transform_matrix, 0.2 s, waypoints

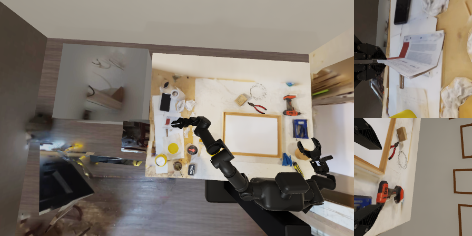R 373 -318 203, 92 29 -26, 30 -95 -1, 108. L 412 728 118, -10 65 -75, -99 -15 0, 10. Camera 309 690 1514, 11 1 -99, 6 -100 0
right matrix: 0.251 0.303 0.920 0.373 0.072 -0.953 0.294 -0.318 0.965 -0.007 -0.261 0.203; gripper: 0.108
left matrix: 0.114 -0.988 -0.099 0.412 -0.741 -0.151 0.654 0.728 -0.661 -0.001 -0.750 0.118; gripper: 0.010

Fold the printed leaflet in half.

left matrix: 0.130 -0.988 -0.080 0.444 -0.741 -0.150 0.655 0.727 -0.659 -0.026 -0.752 0.112; gripper: 0.000
